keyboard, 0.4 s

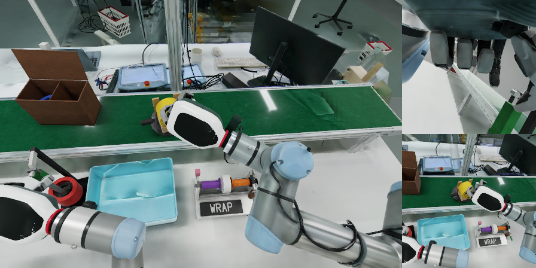R -45 488 417, -36 57 74, -67 -71 22, 39, tips 30 84 193, 32 140 196, 32 113 125, 3 132 142, -23 143 118. L -440 551 186, -37 50 78, -91 -4 -40, 41, tips -21 90 196, -24 144 201, -19 114 125, -3 124 104, 16 127 84. Camera 818, 5 83 56, 100 -6 0

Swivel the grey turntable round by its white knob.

R> d56 f13 w23 i8 q10 l9 z7 L> z7
